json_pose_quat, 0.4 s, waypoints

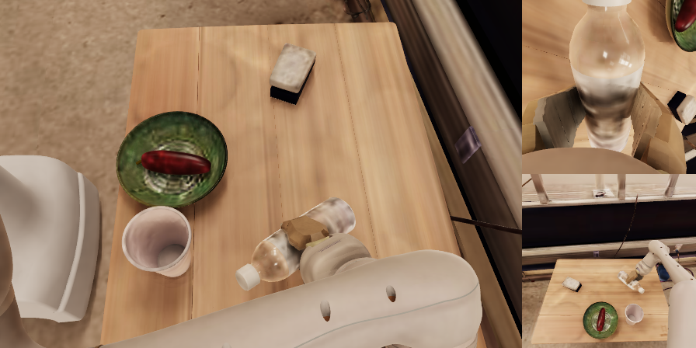R 605 -178 97, -18 50 -84, -33 78 53, 66. Camera 535 -360 685, 4 45 -89, 100 -8 0
{"arm": {"position": [0.605, -0.178, 0.097], "rotation": [0.042, 0.187, -0.942, -0.276], "gripper": 0.066}}

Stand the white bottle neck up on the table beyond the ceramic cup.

{"arm": {"position": [0.591, -0.174, 0.118], "rotation": [0.177, -0.109, -0.904, -0.374], "gripper": 0.025}}
